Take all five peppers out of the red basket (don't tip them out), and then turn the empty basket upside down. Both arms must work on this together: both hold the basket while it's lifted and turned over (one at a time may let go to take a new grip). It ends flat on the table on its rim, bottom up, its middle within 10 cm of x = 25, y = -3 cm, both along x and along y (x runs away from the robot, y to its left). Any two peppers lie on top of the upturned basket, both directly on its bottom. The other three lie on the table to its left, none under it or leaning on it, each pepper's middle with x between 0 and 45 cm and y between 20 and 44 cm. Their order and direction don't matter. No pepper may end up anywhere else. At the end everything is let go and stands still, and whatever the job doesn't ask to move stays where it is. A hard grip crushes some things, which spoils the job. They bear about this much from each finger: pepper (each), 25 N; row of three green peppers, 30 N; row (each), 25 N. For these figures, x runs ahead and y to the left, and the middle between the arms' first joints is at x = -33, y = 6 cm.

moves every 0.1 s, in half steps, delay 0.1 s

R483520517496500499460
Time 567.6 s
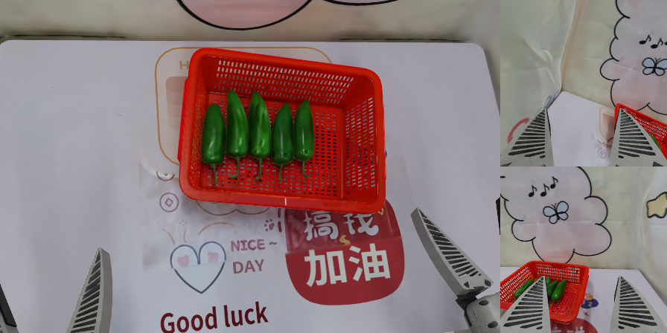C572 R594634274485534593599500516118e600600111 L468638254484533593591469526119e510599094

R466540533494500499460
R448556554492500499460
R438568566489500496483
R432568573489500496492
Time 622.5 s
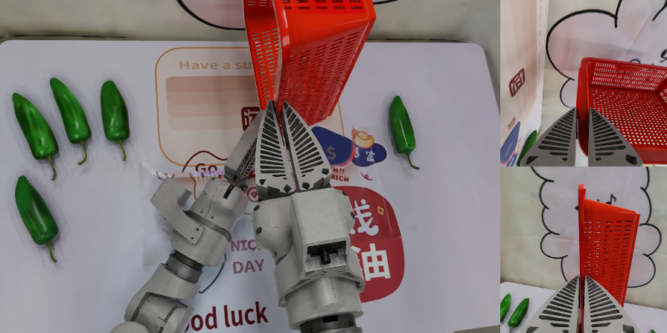C572 R528621299490528595597481516006e586638167 L536666314544483588469405498025e488641166

R500508498 L502504498498500500512
R498506498 L504510499
R498504500 L504510499
R500504500 L502508498
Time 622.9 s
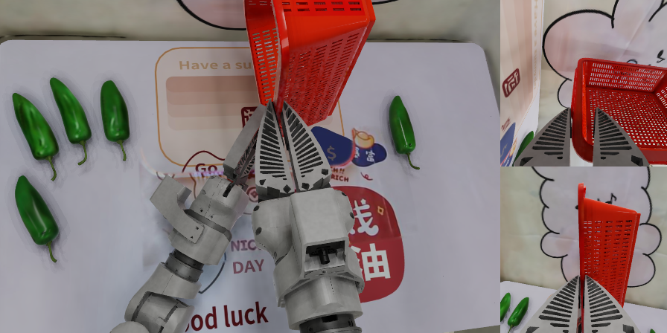C572 R528621299490528595597481516006e586638167 L536665314543483588468405497042e488641166

L500506498
L474504483
L447500466
L418482449501498520500
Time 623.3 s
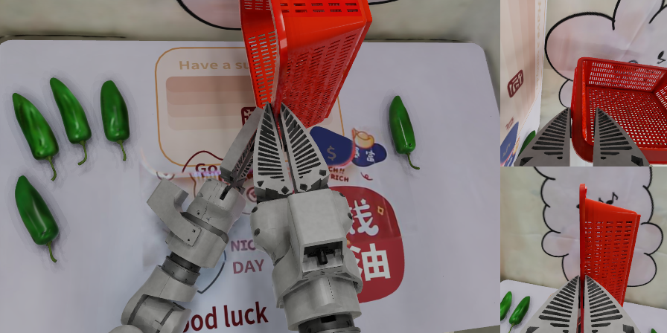C572 R528622298490529595597481516006e586638167 L535666313544484588469405498042e488641165

R506498501e491494484 L401460440501494539500
R508506501502502500493e496494477 L401440440502490549500
R508522499500502500490 L412430444503490553500
R508546499503502496489 L419422449505490554500
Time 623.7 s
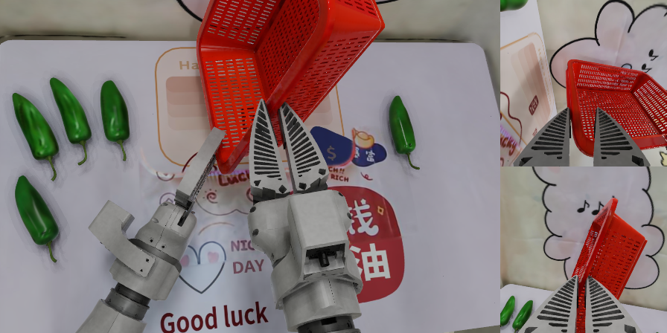C572 R526620298488527595597483517011e585637164 L518665303543497590492400501043e484639147

R500500500500500500491 L500500500500500500500
R500500500500500500490 L500500500500500500500
R497496504504500503489 L495490505501500506500
R500500502504500501495 L482490499501498508500
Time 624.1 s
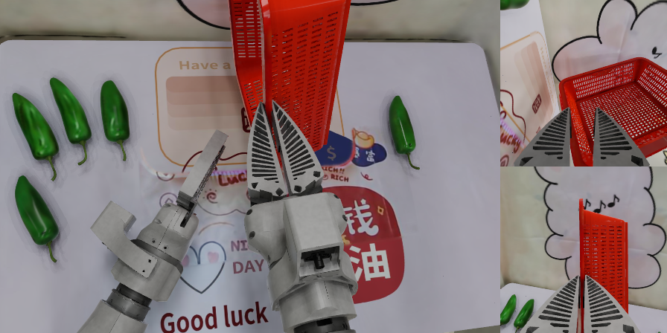C572 R525621298487526596597483518006e586637164 L517664303543499590496400501042e484639147

R506496503502502500495 L496508497
R505494505500502500495 L498506498
R505492505 L498506500
R505492505 L498506500
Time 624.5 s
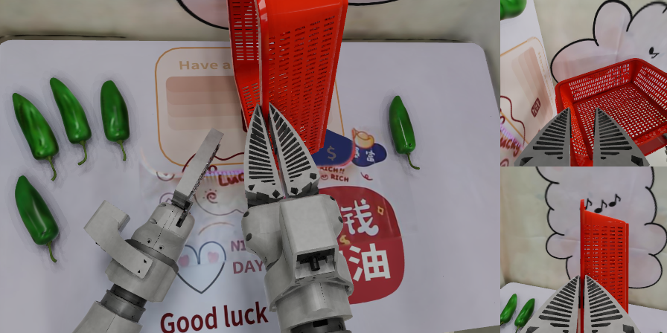C572 R525622298487526596597483518006e587637163 L516664302543500590498400501042e484639146

R506492503 L498504500
R504494503 L498504500
R504494503
R504496503
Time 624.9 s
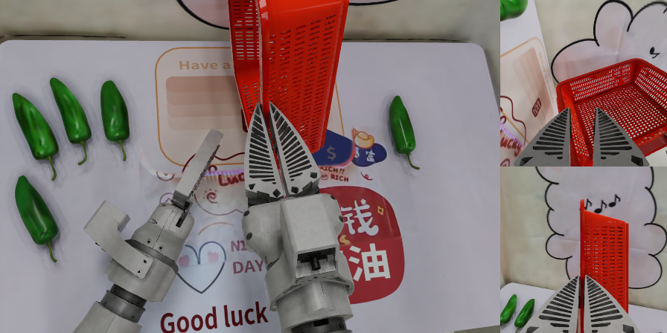C572 R525622298487526596597483518006e587637163 L516664302543501590499400501042e484639146

hold
hold
hold
R500506500504500501495 L469470491502494523500
R502510500 L439438479502488545500
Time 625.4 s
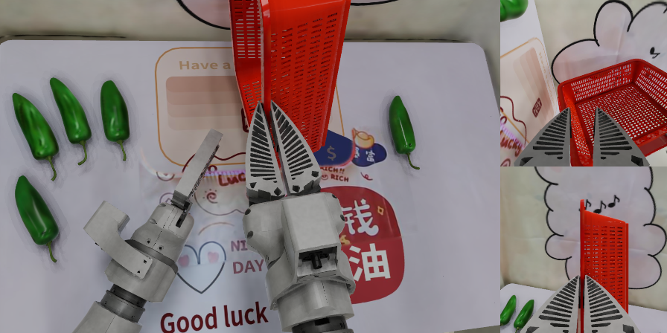C572 R525621298487525596597483517006e588637163 L515663302542502591502400501042e484639144

R502526498508498499495 L426420473503486553500
R501534496512498500495 L428424471503486553500
R499546494514498500495 L434422472503486553500
R501550494516498501495 L442420474503486553500
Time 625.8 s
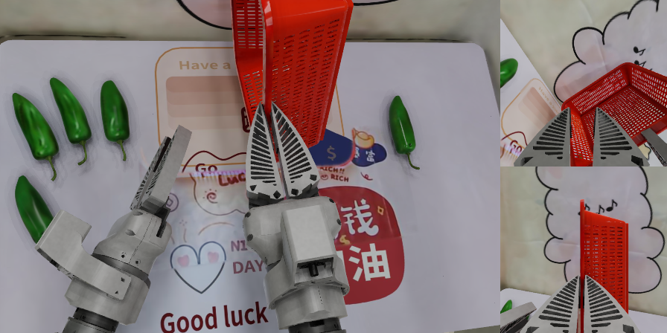C572 R526623299487519597597483517006e594638161 L502651298532513594534406502042e484636134

R501552494518496501495e548494472 L459416477505486554500
R501550494518496499495e537494476 L476412477505488554500
R497548491514496500495 L500406478503488551500
R499542494512496500495 L518404479503488551500
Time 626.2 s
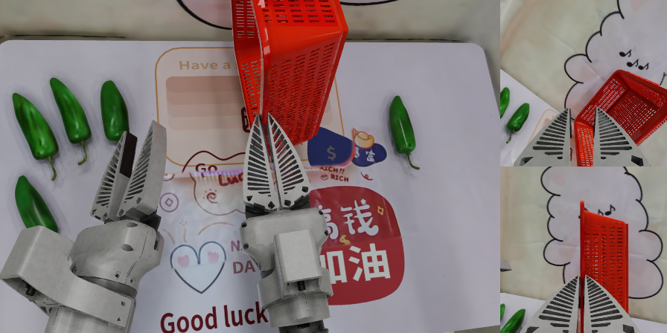C572 R526633298485504599597482515006e604637157 L492633293512521597571429506042e482633128

R503530496510498500495 L536400482503488551500
R501522496506498499495 L547402484503488553500
R500508498e490496486 L570412492505488552500
Re485496483 L589426501506488550500
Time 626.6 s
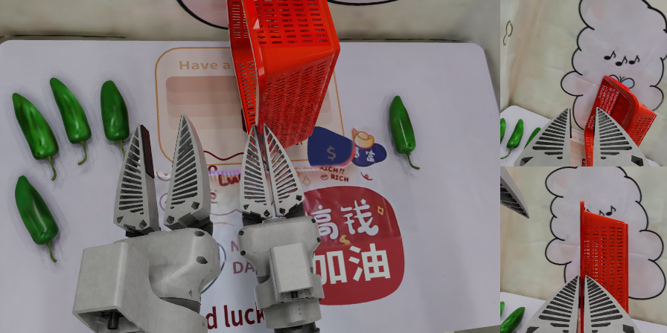C572 R527638297484499599597481516006e607637158 L498617290497522597589456513042e480635134

R497508495 L597462513504492535500
R497508495 L599490523504496523500e564516574
R496504497 L570502520502498513500e568506528
R496504497 L549504513501500504500
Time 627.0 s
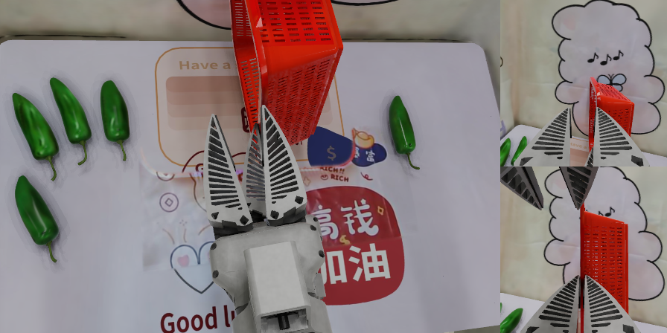C572 R527638298484498599597481515006e605637156 L519610291484517597597482519042e486641155

R496504497 L523500506
Re491498492 L508500503e514500498
Re491498492 Le513500494
L506502501
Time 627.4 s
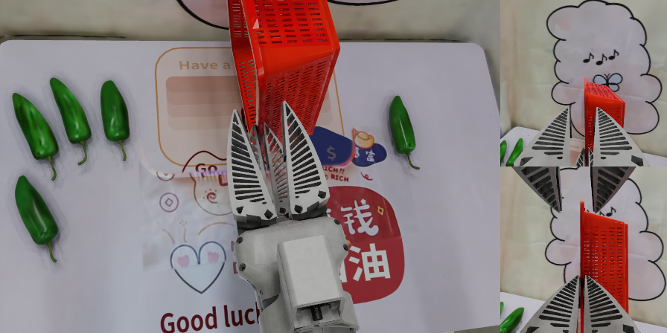C572 R527638297484498599597481516006e605637155 L523610292484516597597484519042e491641157

L504500501
L504500501
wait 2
L504498521500500500490
L505498541500500498490
L501500541e534498514
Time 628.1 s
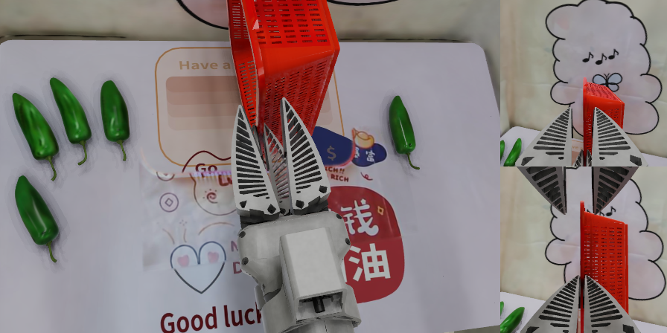C572 R527638297484498599597481516006e604637155 L523610295483516597597483519034e493641157

L498502532e530498505
L496506522
L497506516
L498502510
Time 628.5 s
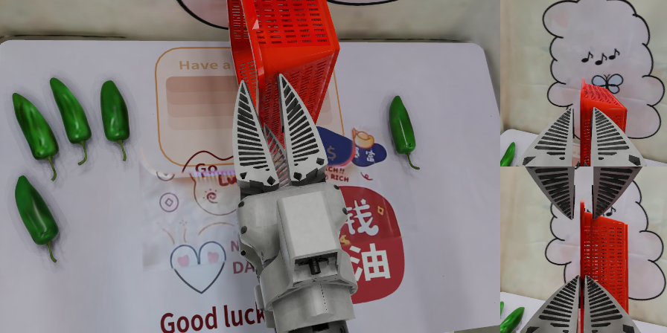C572 R527638297484498599597481516006e604637155 L523610301484516597597482519032e497641160

hold
hold
hold
L500502500500500500468
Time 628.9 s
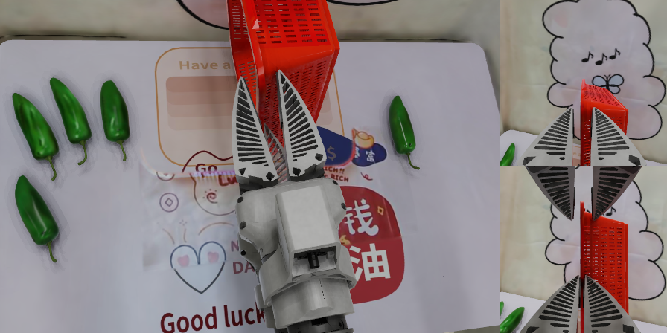C572 R527638297484498599597481516006e604637155 L523610302484516597597483519032e497641161

L500502500500500500468
L500502500500500500489
L502500500500502500495
L502500500500500500495
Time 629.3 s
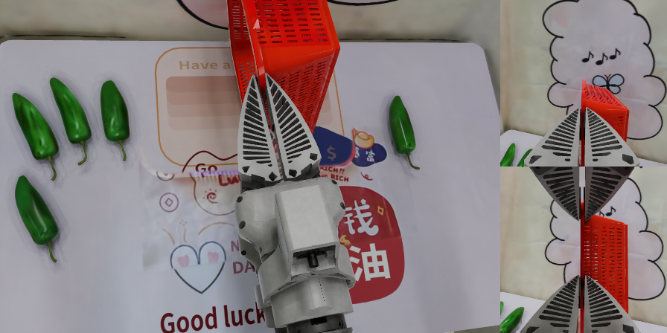C572 R527638298484498599597481516006e604637155 L523611302484516597597483519006e497641161

L502500498500500500495
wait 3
Re498500500 Le492500509
R505500497503502480495 L485506495501502480495
R504500499503502480495e504500501 L485506495501502480495e487500471
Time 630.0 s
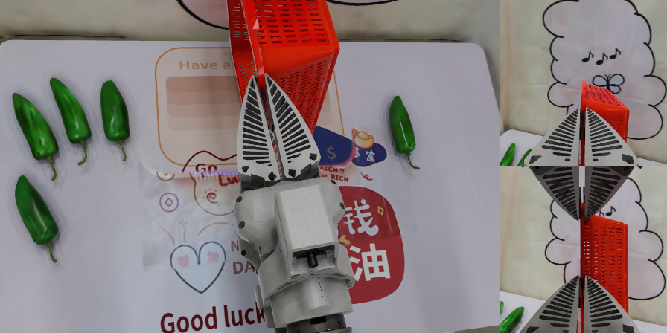C572 R527639297484498599596478515006e604637155 L522611302484517597596480519006e496641160

R503504496503502472495 L475510490503502472495
R507508495503502458495 L465520490505502458495
R505512493502502452495 L458530487504500452495
R507520493502502452495 L460542485502500452495
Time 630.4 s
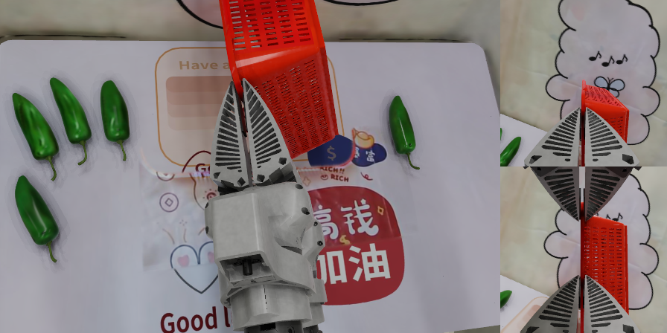C572 R528640296486499599588455512006e606637155 L517614301491517598589457516006e494640149

R507522495502502452495 L462548487502502452495
R507528495500502451495 L464560488500502451495
R509534495498504451495 L466568488501500449495
R511540496498504451495 L469578491501500449495
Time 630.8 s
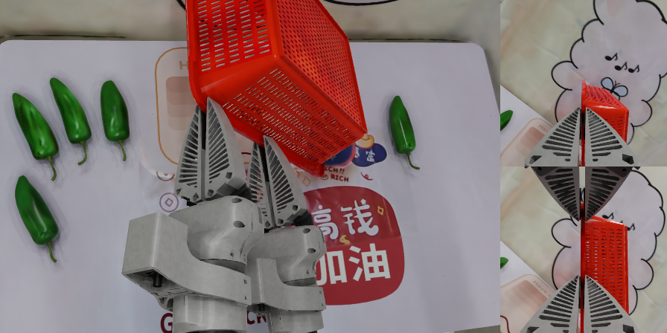C572 R529644295487502599568427510006e608638158 L510624299499517598569429513006e496636134

R509546495498502451495 L471586491498500451495e490486464
R507554497498502451495 L475596492498500453495e478490474
R507558497498502451495 L477600492498500455495
R506564499498502455495 L481606493497500457495
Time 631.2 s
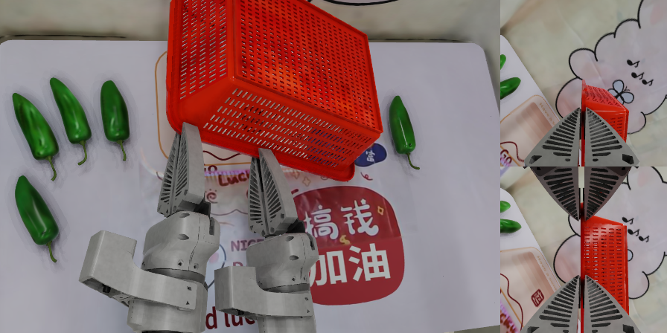C572 R530654293490507599538408510006e608639163 L504642297506517598540409513006e496633127

R508566501499502459495e478504510 L487606494497500459495
R508570501499502461495e468500496 L491608494496500463495e470506507
R507578497496504465495 L495608495498500467495e463508514
R505588497496502475495 L495610495498500477495
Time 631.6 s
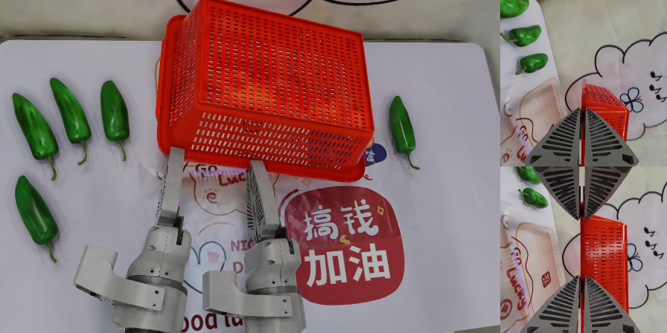C572 R530668292493510599510401511006e604640166 L502664296511517598512402515006e494633127

R504588499497502481495 L492604499497500483495
R504580501498502489495e455492478 L494586501497500491495
R504570501e453490476 L496568501
R501554494 L494548501
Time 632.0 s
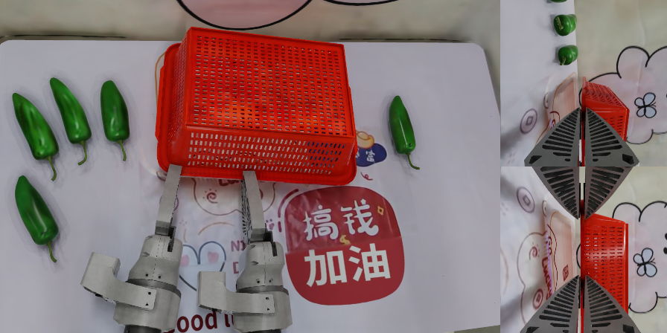C572 R530684293495512599499401512006e596639165 L502683295513517598501401517006e490635132

R501540494 L491534503
R501520496 L491514503
R501510496 L491502503
R503506496 L493500503
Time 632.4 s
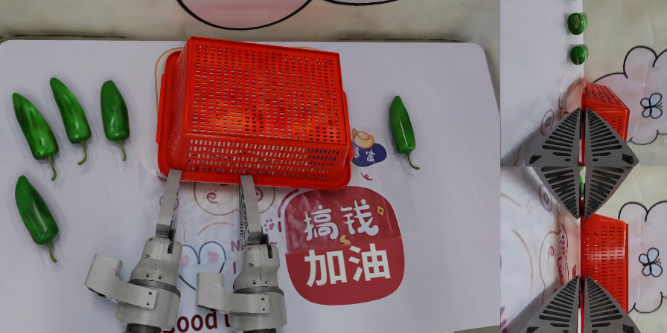C572 R530690292495512599499401512006e592638164 L502689295513517598500401517006e489636134

R502506498 L493500503
R502506498 L494500501
R502506498 L494500501
R502506498 L494500501
R502506498 L496500501
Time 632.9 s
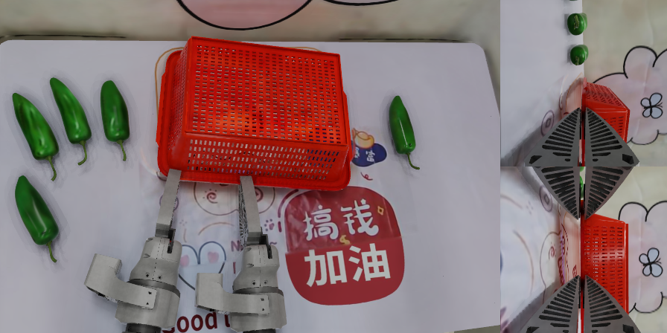C572 R530690292495512599499401512006e592638164 L502689295513517598501401517006e489636134

R504504499 L496498501
R504504499
R502510498492500501514 L498508500494498499514
R504518499484500501509 L498516500486500500509
R506518501482500499507 L498516500482500501506
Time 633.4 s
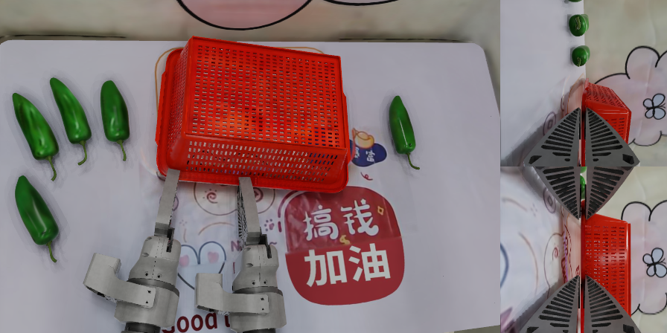C572 R530693291495517598500401517010e593638164 L500690295512520597502402520011e489636134

R501508504486500500500 L509516497482500499500
R503502507490500500500e502500498 L511512498486500498500
R501500506492500501500e497498493 L513510498490502498500e492500501
R498502489 L513506486494502499500e488496490
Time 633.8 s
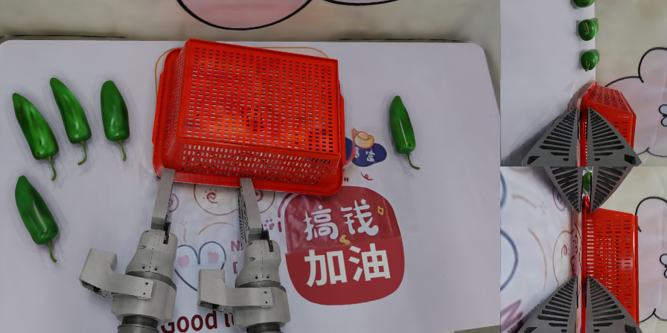C572 R531696292495527596499404527013e596639164 L499694295511531595502405531014e490636134

R496498477 L507502473
R499498484e503498492 L506504479e499494484
R499496492e507502505 L508504489e499498494
R500494486 L507500483
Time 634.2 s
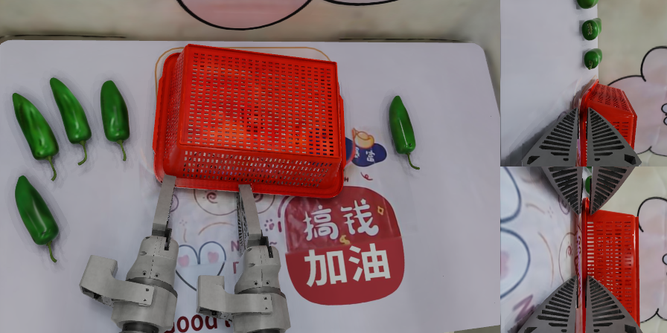C572 R530696289494529596500404529013e596638162 L500694293511532594503405532014e489635131

R502494490e507502505 L509498483e498494486
R501496496e508504514 L508500489e499496492
R502494490 L507500483
R501494492e505502505 L509498483e500494488
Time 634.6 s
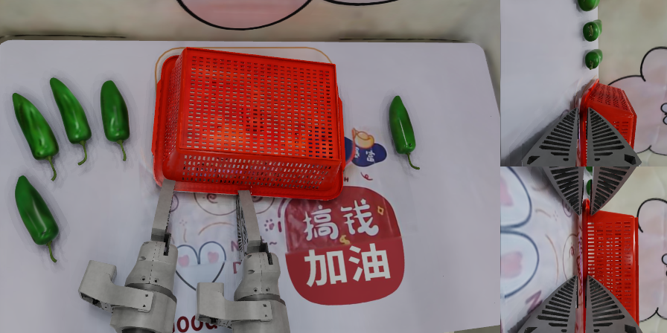C572 R530696286494529595500404529013e598639163 L499694290511532594503405532014e488634130

R500492488 L507498481
R501492494e505502507 L508498487e500496490
R500492490 L509498483
R501490496 L506498487
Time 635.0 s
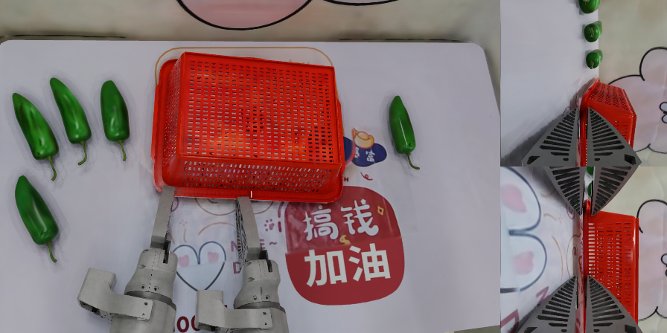C572 R530696283494530595500404530013e599639163 L499694288511533594503405532014e488633127

R500492500 L507500493
R500494502 L507500497
R500494502 L507500497
R500494500 L507500497
R500494502 L509500497
R500496502 L506500499
L504498499
L504498499
L504500501
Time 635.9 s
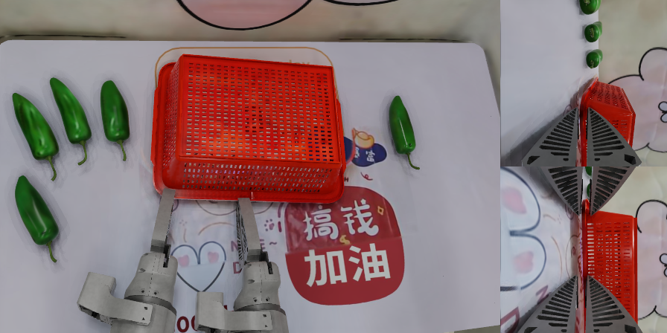C572 R530695283495529595500404529013e599639163 L500693286511532594502405532014e488633126

hold
hold
R501498496494498499500 L502504500488500500500
R501498492490494498500 L502508500475500502500
R506498491488494500500 L502502502473500503500
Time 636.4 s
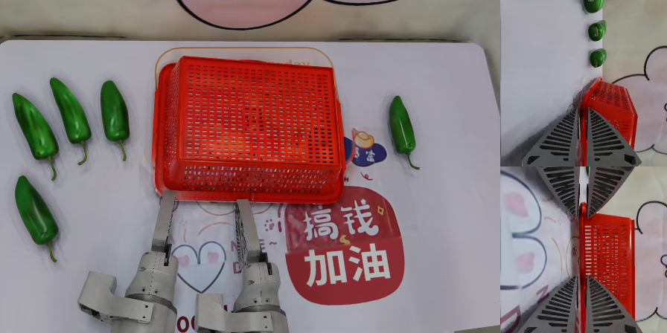C572 R530695282494531595500405531013e600639163 L500695286512536592503407536014e488633126

R508498489486494498500e524496488 L499500504475500504500
R506496489488494498500e516494478 L497494493487500502500
R501510474486494500500 L496490479
R501510482490496500500 L494498464
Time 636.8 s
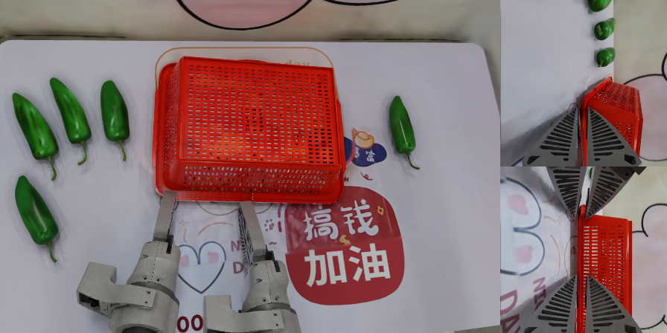C572 R531693280490539591497408539013e606639163 L500695285511551585505414551014e490633127

R501506494 L492500462
Re482492464 L494502475
Re480492464 L495502485
R495518483 L495500493
